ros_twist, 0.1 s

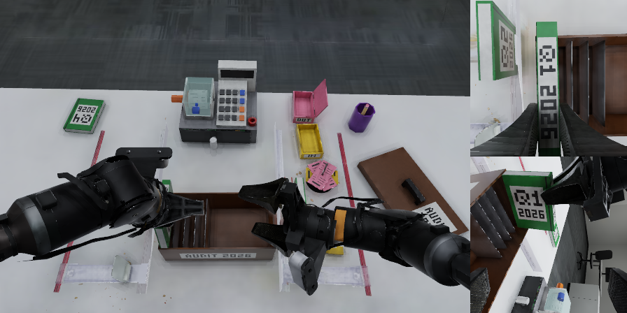R 224 -71 190, 37 87 -33, 26 25 93, 92. L 241 92 151, 28 2 -96, 0 -100 -2, 16. Camera 13 -38 692, 54 0 -84, 0 -100 0

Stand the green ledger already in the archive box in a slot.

right_twist: {linear: {x: 0.000, y: 0.000, z: 0.000}, angular: {x: 0.00, y: 0.00, z: 0.00}}
right_gripper: {position: 0.092}
left_twist: {linear: {x: -0.013, y: -0.002, z: -0.003}, angular: {x: 0.00, y: -0.06, z: 0.01}}
left_gripper: {position: 0.000}
